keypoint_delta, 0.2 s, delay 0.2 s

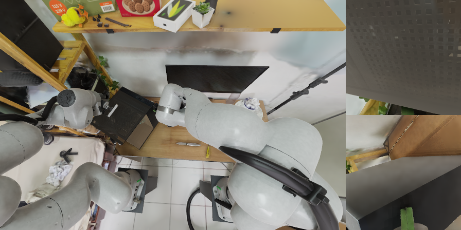R -142 724 384, -61 63 48, 50 78 -38, 0. L -453 686 443, -8 85 52, -55 40 -74, 0. Camera 971, -3 90 43, 100 4 0

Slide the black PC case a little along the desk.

R498499506500502498495496502 L506504490502504492506501500
